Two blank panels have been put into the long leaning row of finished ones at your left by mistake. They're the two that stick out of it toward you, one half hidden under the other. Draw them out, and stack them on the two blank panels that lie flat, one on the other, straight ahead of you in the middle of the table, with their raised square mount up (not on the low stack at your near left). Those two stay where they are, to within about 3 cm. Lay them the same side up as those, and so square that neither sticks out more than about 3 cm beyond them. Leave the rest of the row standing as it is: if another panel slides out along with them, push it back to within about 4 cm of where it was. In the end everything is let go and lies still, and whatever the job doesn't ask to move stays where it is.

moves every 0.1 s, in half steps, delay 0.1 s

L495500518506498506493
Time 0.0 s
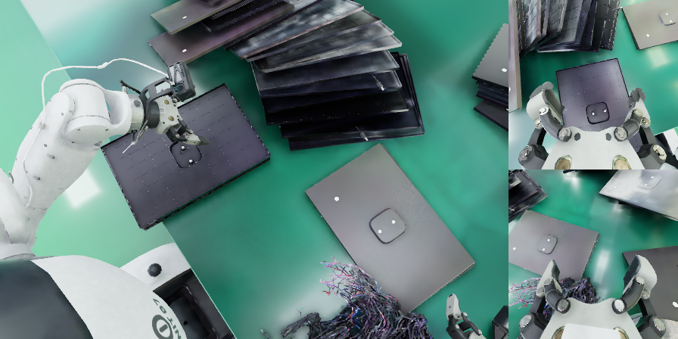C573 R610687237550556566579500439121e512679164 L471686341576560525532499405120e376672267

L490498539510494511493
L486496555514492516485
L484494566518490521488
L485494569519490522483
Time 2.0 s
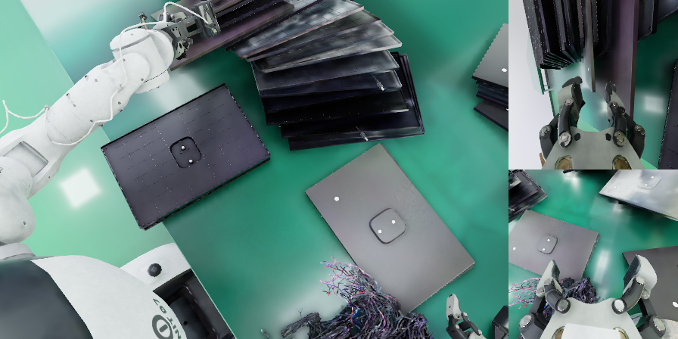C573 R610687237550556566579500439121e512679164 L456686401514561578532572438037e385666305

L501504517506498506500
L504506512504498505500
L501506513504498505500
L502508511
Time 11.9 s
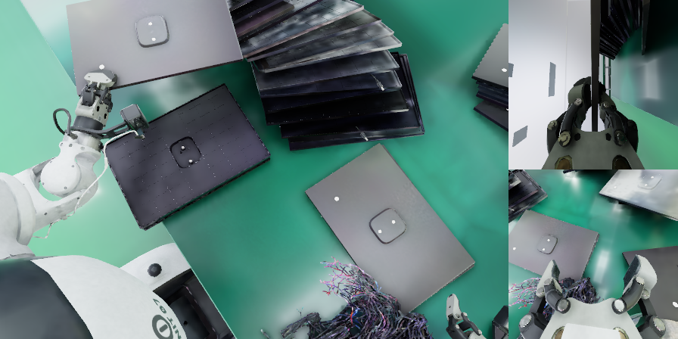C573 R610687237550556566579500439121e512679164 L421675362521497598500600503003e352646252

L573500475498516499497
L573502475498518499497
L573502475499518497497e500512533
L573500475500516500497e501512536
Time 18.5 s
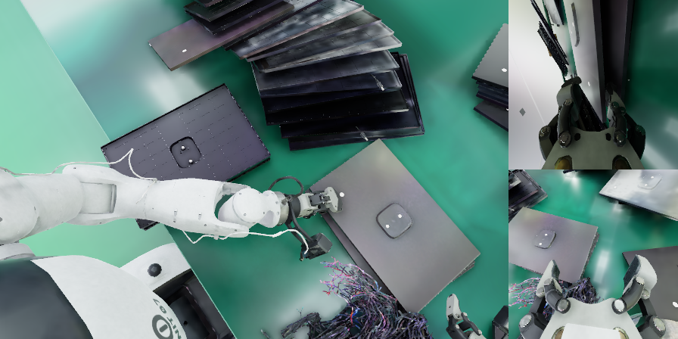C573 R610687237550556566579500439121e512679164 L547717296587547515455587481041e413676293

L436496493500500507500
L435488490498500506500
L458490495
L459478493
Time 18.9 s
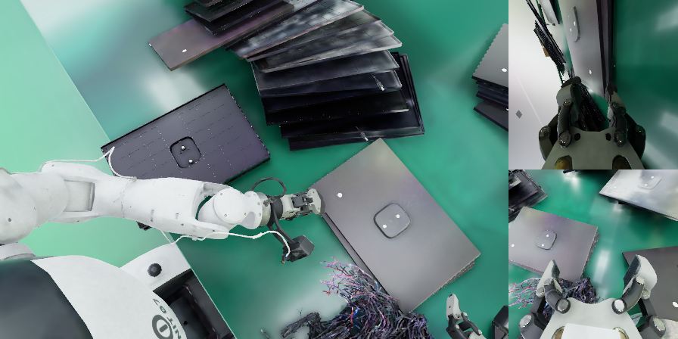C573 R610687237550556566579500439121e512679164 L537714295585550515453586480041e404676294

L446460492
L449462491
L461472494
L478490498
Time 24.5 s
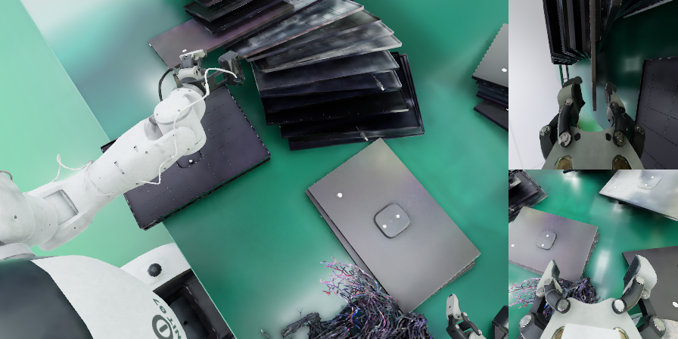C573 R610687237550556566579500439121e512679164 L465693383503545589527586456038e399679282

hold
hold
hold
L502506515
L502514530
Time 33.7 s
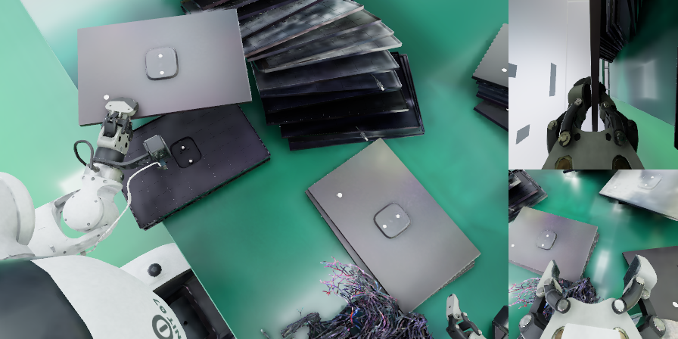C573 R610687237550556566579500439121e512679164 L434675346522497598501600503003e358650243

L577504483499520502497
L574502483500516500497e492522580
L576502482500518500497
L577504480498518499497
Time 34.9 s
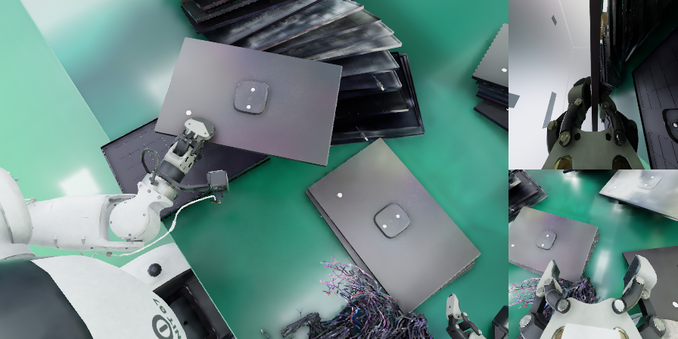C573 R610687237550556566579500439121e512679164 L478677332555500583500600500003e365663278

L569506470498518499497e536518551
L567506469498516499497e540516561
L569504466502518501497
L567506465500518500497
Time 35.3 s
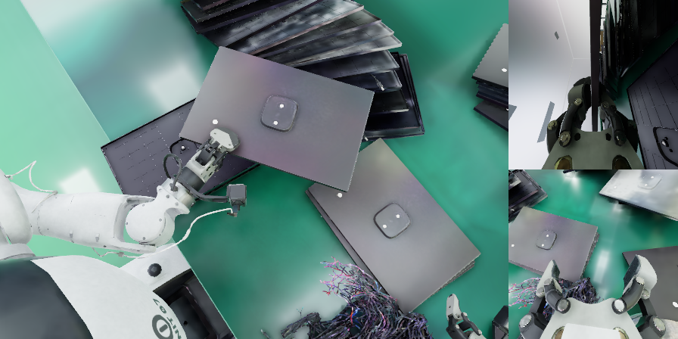C573 R610687237550556566579500439121e512679164 L492679326565500576500600499003e372667286

L565508465499518502497e543514537
L565508465499516502497e545512545
L566504463500518500497
L566506463500518500497
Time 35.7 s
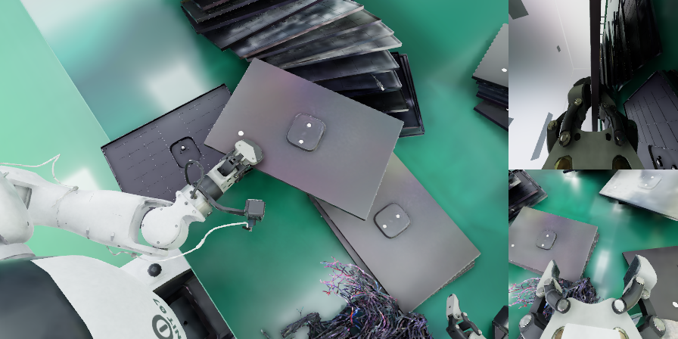C573 R610687237550556566579500439121e512679164 L505680319574502567500600498003e381670291

L565508465500516500497
L565508465499516502497e551508532
L563510464499518502497e552504538
L565508465502518501497
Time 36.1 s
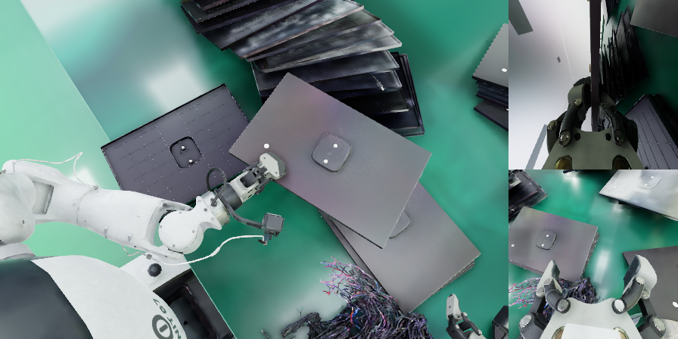C573 R610687237550556566579500439121e512679164 L518682311582503557499600497003e389673294

L563516464499516502497
L563518464496516502497
L562522466496516502497e552504519
L562522469498516503497e554500520
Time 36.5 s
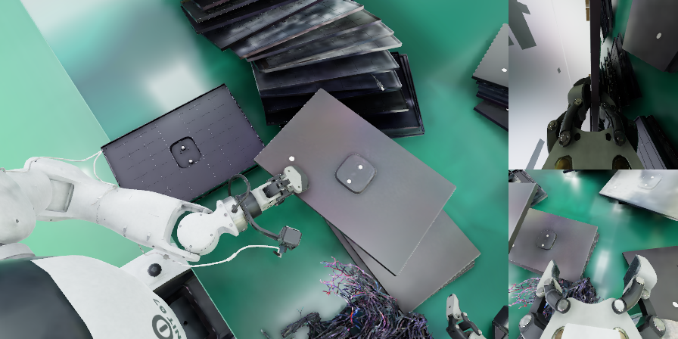C573 R610687237550556566579500439121e512679164 L530687304588506547497600494003e399674296

L562524469500516504497
L560528469498514503497
L557534470495514504497
L558534473494514506497
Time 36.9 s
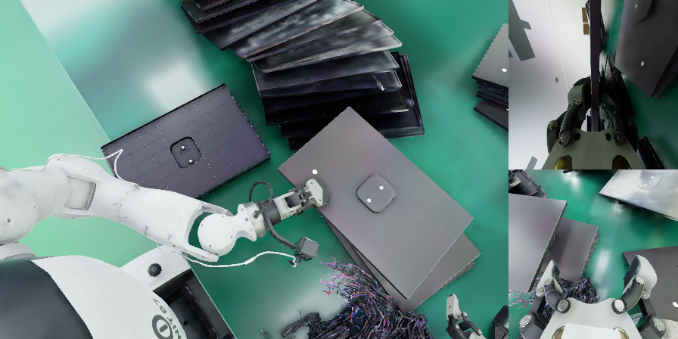C573 R610687237550556566579500439121e512679164 L542693298593509537493599492003e408675297

L555534473497514505497
L550530477498512503497
L534522484498508503497
L527518487498506503497
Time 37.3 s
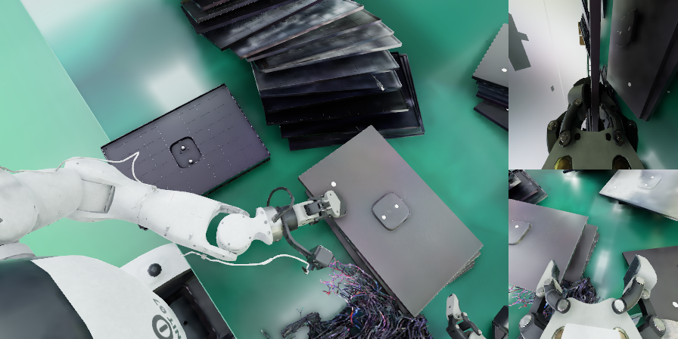C573 R610687237550556566579500439121e512679164 L551699293595513529490599491003e416676295

L525520487497506505497
L524520489497506505497
L519514493
L514512492498502503497
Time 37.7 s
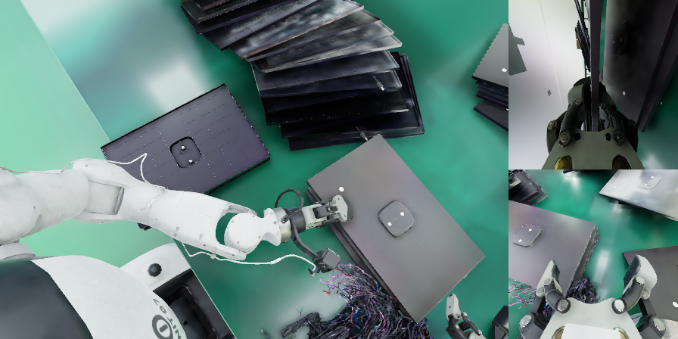C573 R610687237550556566579500439121e512679164 L556703291595516525486598489003e420676295

L509506494
L507506497
L506510499498500503497
L507510497
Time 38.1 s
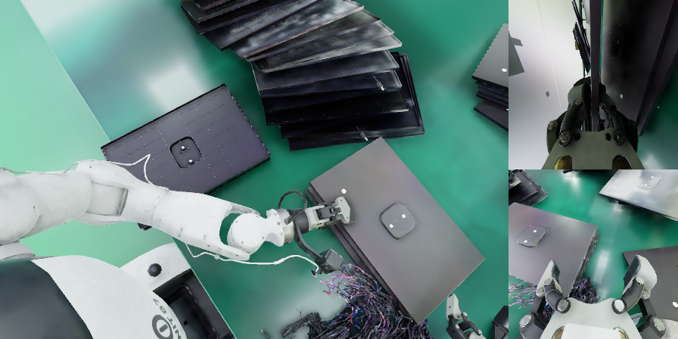C573 R610687237550556566579500439121e512679164 L557704291595518524484598488003e421676294

L507508497498502503497
L507508500498500503497
L506506502498500503497
L504502500
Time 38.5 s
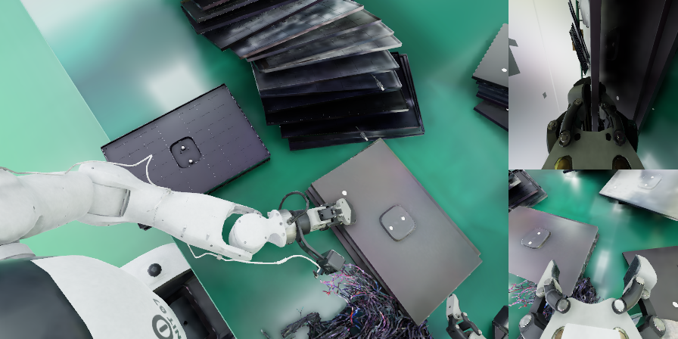C573 R610687237550556566579500439121e512679164 L558706290595521524482597486003e422676294

hold
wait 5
L503510502500496500509
L506520506499494502500
L503524502492494509517
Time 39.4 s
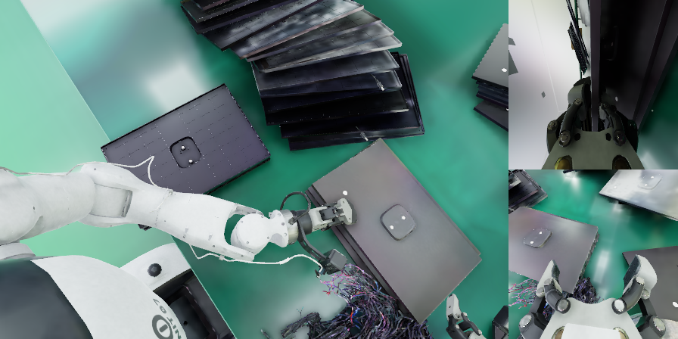C573 R610687237550556566579500439121e512679164 L559708290594522525482597485003e424676293

L497528501485496516517
L490524496485496519524
L486520496487498520515
L487514494492500516511
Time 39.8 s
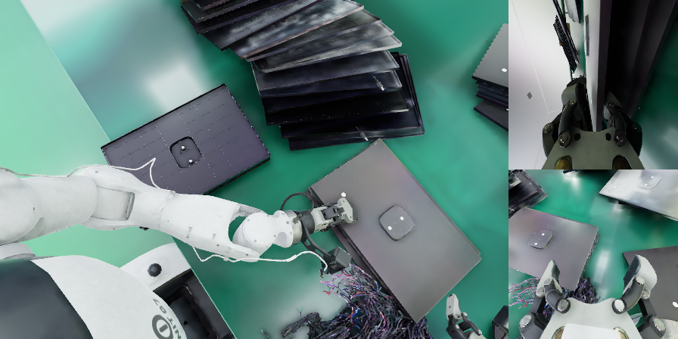C573 R610687237550556566579500439121e512679164 L558713290590537525469592475031e424676291

L491506499496498510500
L481512497496498514508
L470514491495500518506
L456508487496500514500
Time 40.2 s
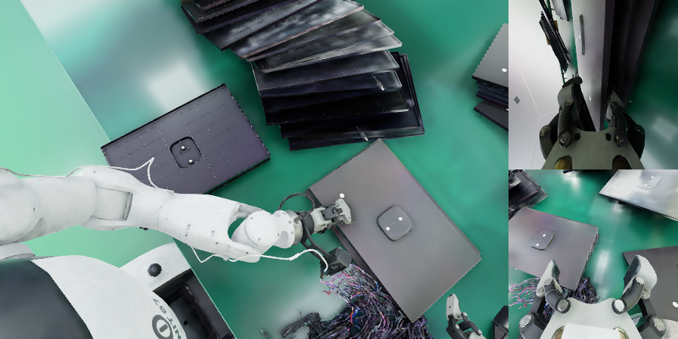C573 R610687237550556566579500439121e512679164 L554715289585547524460587472040e422676291

L445506486496500510500
L437498484497500508500
L439486485
L461490487
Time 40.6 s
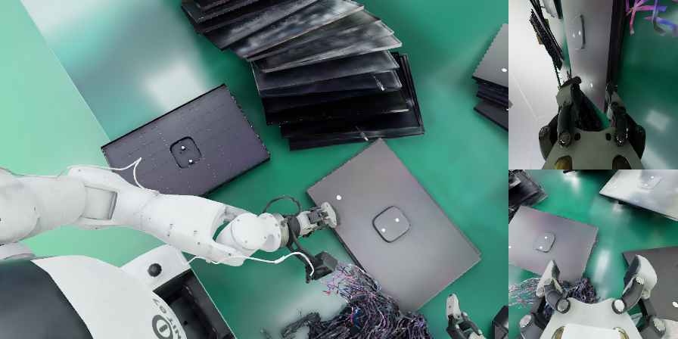C573 R610687237550556566579500439121e512679164 L544712286583550523457585471041e415677292

L458480488
L446460485
L450462485
L463472488
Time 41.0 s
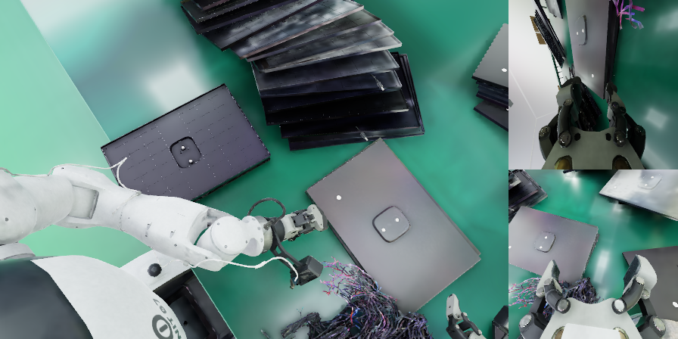C573 R610687237550556566579500439121e512679164 L535705284583550523457585470041e408677292

L478490493
L490502496
L494508501
L494508501
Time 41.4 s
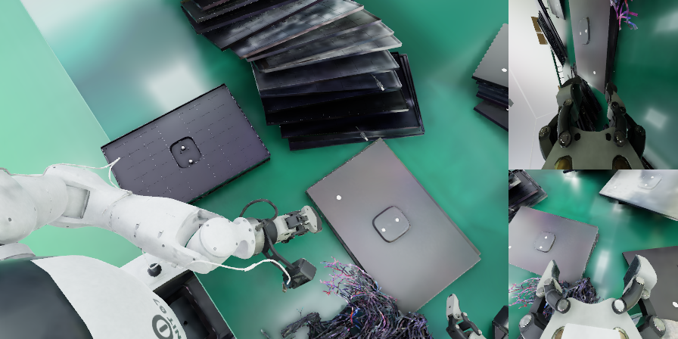C573 R610687237550556566579500439121e512679164 L533703283583550523457585470041e405677292

L496508500
L497504498
L498504499
hold
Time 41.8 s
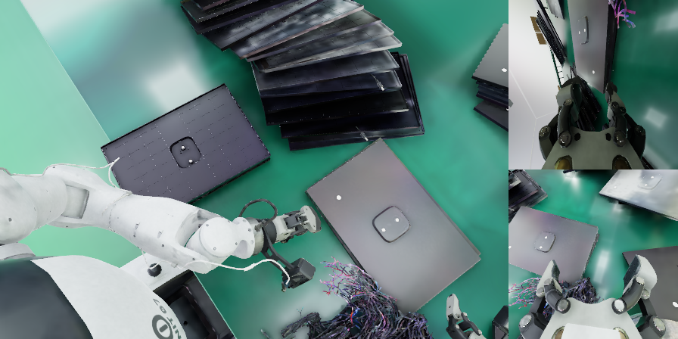C573 R610687237550556566579500439121e512679164 L533704283583551523456585470041e405677292

hold
hold
hold
hold
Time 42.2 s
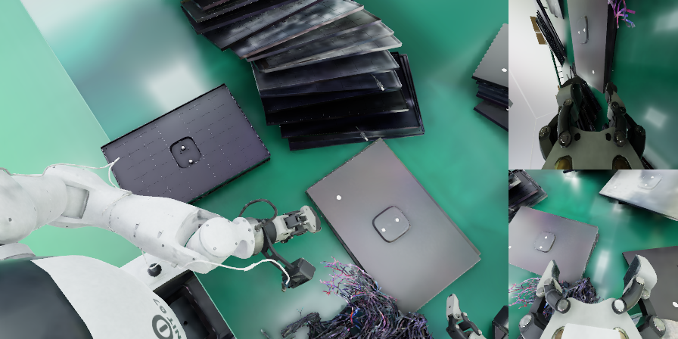C573 R610687237550556566579500439121e512679164 L533704283583551523456585470041e405677292

hold
hold
hold
hold
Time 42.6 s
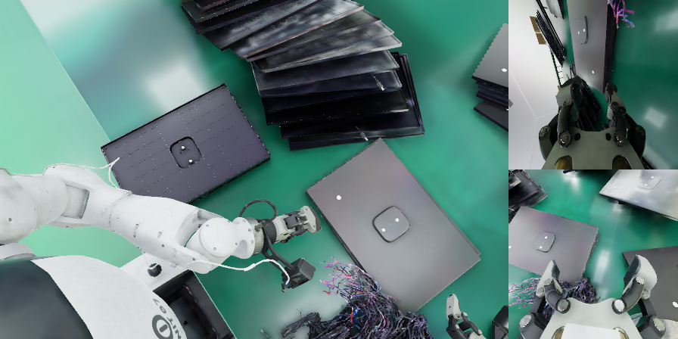C573 R610687237550556566579500439121e512679164 L533704283583551523456585470041e405677292

hold
hold
hold
hold
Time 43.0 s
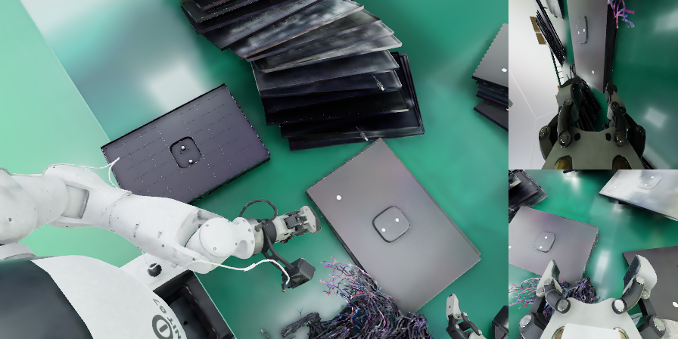C573 R610687237550556566579500439121e512679164 L533704283583551523456585470041e405677292

done
